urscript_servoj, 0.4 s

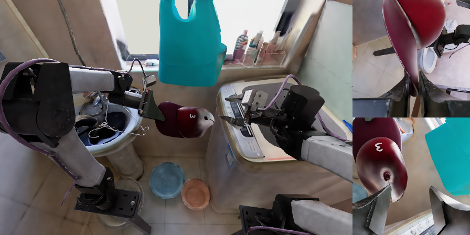R joints 7 62 25 30 -61 -42, 283 -101 682, 39 92 -6, 76 -28 59, 60. L joints 3 93 60 -47 69 24, 272 127 624, 10 -93 -35, -53 -35 77, 12. Camera -107 5 1034, 68 11 -73, 13 -99 -3
servoj([0.1156, 1.0742, 0.4300, 0.5265, -1.0575, -0.7344]) # right
rq_move(78) # right
servoj([0.0438, 1.6248, 1.0453, -0.8176, 1.2092, 0.4159]) # left
rq_move(221) # left

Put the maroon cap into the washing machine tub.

servoj([0.2015, 1.1535, 0.3704, 0.5854, -1.1160, -0.7809]) # right
rq_move(79) # right
rq_move(255) # left
